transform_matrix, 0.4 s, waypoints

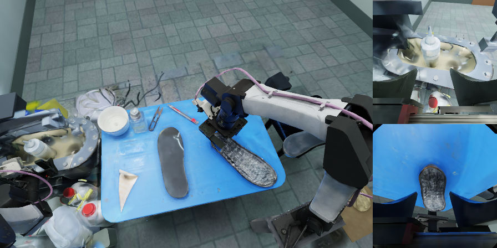R 324 -186 221, 7 4 -100, 39 -92 -1, 87. L 528 509 114, 98 5 -19, 5 -100 3, 87. Camera 115 47 860, 44 -17 -88, -36 -93 0
right matrix: 0.918 0.391 0.070 0.324 0.389 -0.920 0.036 -0.186 0.079 -0.006 -0.997 0.221; gripper: 0.087
left matrix: 0.191 0.055 0.980 0.528 0.038 -0.998 0.048 0.509 0.981 0.028 -0.193 0.114; gripper: 0.087

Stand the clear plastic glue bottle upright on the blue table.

right matrix: 0.918 0.391 0.070 0.324 0.390 -0.920 0.036 -0.186 0.079 -0.005 -0.997 0.221
left matrix: 0.146 0.005 0.989 0.545 0.018 -1.000 0.002 0.520 0.989 0.017 -0.146 0.108
